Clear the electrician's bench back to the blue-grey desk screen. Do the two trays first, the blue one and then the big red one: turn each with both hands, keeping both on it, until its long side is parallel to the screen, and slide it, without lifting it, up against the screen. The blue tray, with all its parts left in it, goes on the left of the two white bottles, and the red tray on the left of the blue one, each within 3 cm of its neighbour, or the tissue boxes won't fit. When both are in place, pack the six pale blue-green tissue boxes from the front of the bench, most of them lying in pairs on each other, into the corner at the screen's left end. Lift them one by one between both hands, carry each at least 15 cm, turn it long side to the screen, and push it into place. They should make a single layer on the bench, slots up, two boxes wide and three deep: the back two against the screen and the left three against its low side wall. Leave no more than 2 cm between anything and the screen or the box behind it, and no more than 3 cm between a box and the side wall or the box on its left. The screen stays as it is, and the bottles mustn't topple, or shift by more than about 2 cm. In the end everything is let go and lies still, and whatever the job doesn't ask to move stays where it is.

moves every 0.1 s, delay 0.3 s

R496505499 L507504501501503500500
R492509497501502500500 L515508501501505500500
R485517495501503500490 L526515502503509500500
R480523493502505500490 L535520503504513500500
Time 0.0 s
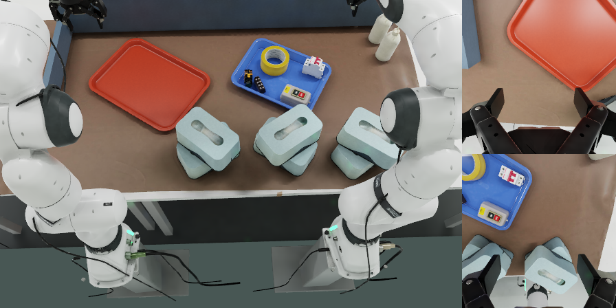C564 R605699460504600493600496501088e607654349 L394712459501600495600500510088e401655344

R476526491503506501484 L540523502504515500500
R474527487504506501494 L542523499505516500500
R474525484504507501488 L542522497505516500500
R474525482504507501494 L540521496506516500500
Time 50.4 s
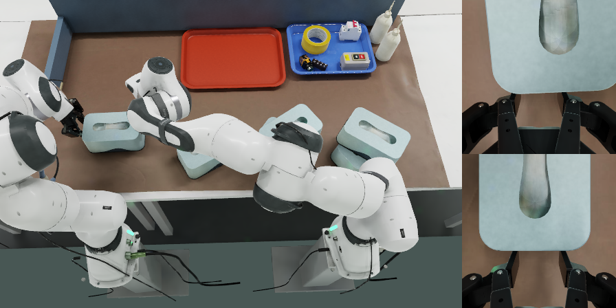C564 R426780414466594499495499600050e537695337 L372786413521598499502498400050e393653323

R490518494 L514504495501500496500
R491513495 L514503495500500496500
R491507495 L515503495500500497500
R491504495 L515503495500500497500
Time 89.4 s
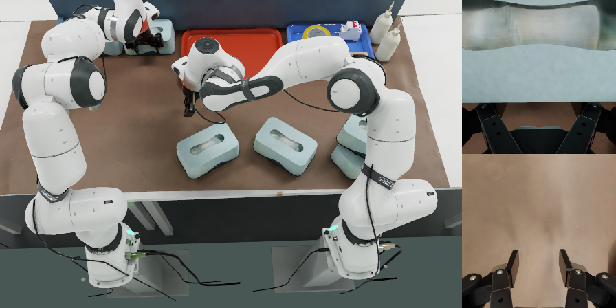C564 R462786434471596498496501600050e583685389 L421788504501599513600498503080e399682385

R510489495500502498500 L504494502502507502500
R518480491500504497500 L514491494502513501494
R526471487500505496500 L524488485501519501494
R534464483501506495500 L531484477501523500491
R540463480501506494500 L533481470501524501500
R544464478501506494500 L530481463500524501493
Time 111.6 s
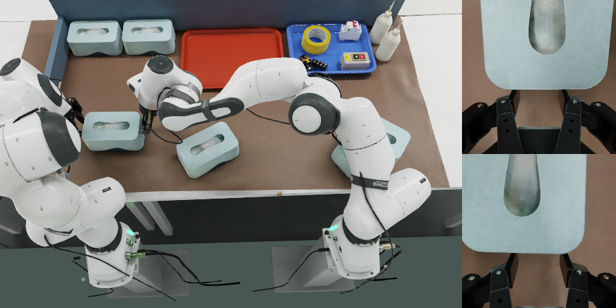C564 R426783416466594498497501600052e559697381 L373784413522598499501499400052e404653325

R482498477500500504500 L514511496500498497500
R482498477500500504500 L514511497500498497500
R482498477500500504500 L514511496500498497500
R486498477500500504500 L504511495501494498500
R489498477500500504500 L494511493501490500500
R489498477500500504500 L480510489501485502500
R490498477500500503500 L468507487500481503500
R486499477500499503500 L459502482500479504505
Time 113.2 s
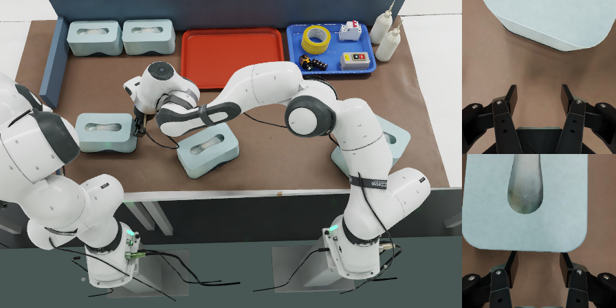C564 R418784413457590498497501600052e556700381 L352782403513599502536498407059e406653322

R438502481501499511500 L491488456496470509500
R443501482501498511500 L501494462495470508500
R449500482501498510500 L509498466494470508500
R461498483502498507500 L520502472495470507505
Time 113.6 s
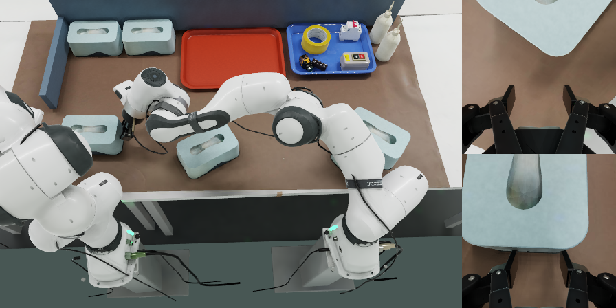C564 R405786411450586498498502600052e549710378 L344777392504600501559499420065e413654315

R471495483501498505500 L527504476496470506505
R483491483501497504500 L531509481498470505507
R493488482501497503500 L533513485499470503500
R504483481501496502500 L535518491501470502505
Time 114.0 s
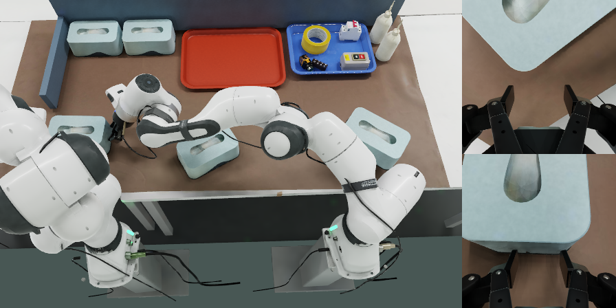C564 R395788411444583498499502600052e543720375 L347776386499600495579498439068e421656312

R513481480501496502500 L536522496502469501500
R522479477501496500500 L534523503503469501505
R528478474501495499500 L532524508504469502500
R526479471500496498500 L527522515505472502500
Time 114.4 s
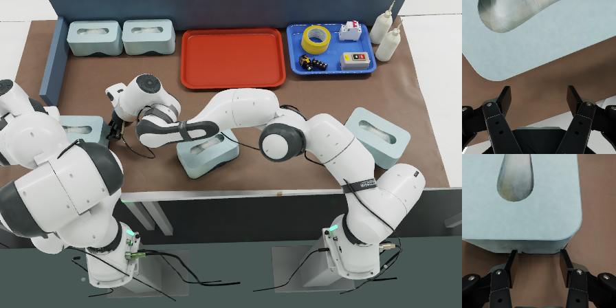C564 R394787413442581499500501600052e542721375 L356779384499600492593498463074e427658310

R522482469500496498500 L523521519505474501500
R515487468499497499500 L515517528505481500500
R508490468 L510514536504486500500
R504492470 L505511545504491499500
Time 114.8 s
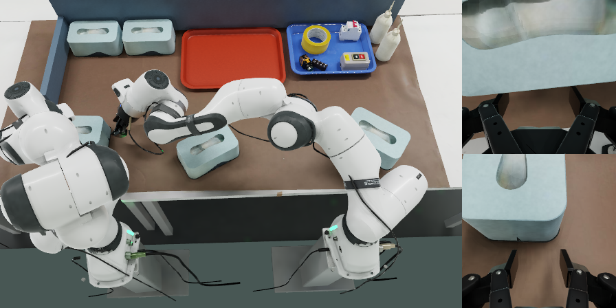C564 R400784415441581500499500600052e548714379 L364784387500600493599500489078e428658311

R502492471 L505511552503493498500
R500491473 L504511554503495497500
R500490473 L501511554502495497500
R502493475 L498510554502496497500
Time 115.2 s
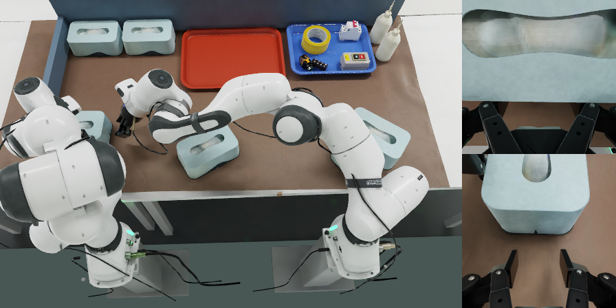C564 R403783414441581499498500600052e550709380 L366785398497600498600503499078e424656316

R504498480 L496510552502496498500
R504504486 L495509552502496498500
R504507493 L495509552502496499500
R502507499 L495508553502496499500
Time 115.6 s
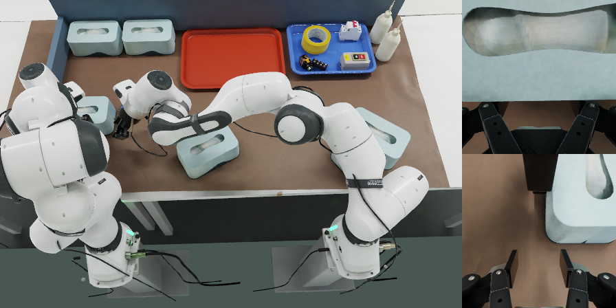C564 R402780409440580499498500600052e551707380 L367786411499600500600501500078e416654325

R500505502 L496508554502496498500
R498502503 L496508555503496498500
R497500502 L495507555503496498500
R496500501 L495507555503496498500
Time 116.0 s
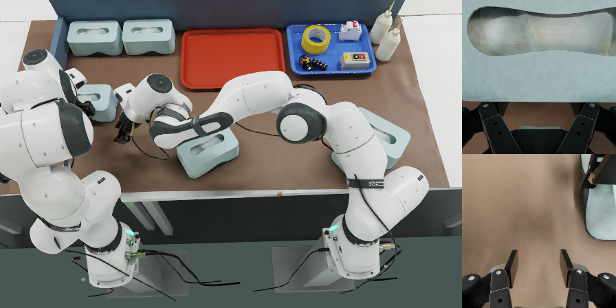C564 R403781406442581497497501600052e552705379 L366786425498600501600502500078e407654334

R496500501 L495507555503496498500
R496500501 L496507556503496498500
R496500501 L497507556503496498500
R496500501 L498507556503497498500
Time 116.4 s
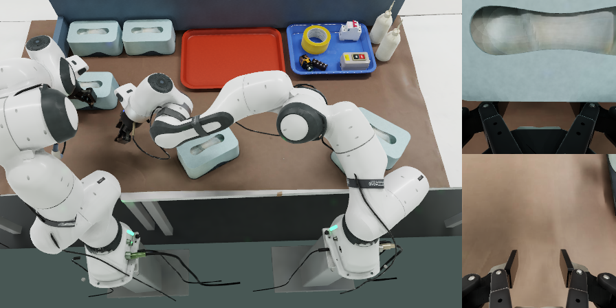C564 R404781407442581498497501600052e552705380 L365786439498600503600502500078e398655343

R496500501 L499506553502497498500
R496501501 L499506540501497498500
R497501501 L498506534501496498500
R497502501 L496506529501496498500
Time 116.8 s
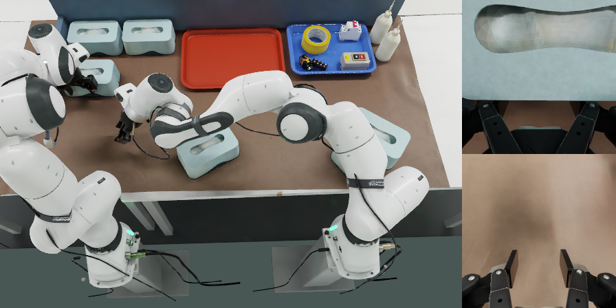C564 R404781407442581498497501600052e552705380 L364786454498600507600502500078e389659351

R498502501 L496505526500496499500
R499502500 L496505524500497499500
L497505519500497499500
L497505517500497499500
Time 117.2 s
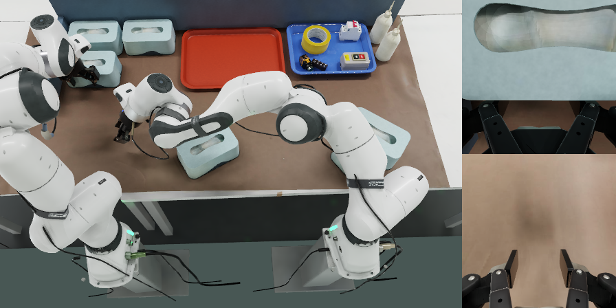C564 R403780407441581498497500600052e551705379 L364786465500600508600500500078e383663357

L496505514500496500500
L496505514500496500500
L496504514500496500500
L496504514500497500500
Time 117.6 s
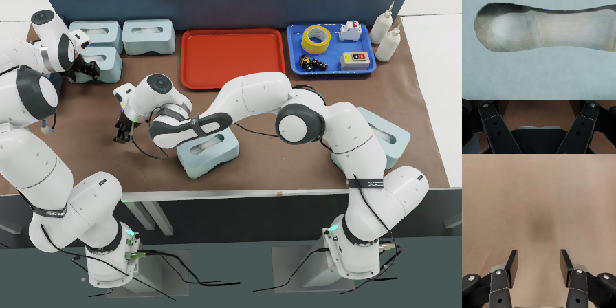C564 R403781407441581498497501600052e551706379 L364786469500600509600500500078e381665360

L496505513500497499500
L496505511500497499500
L497504511501497500500
L497504511501497500500
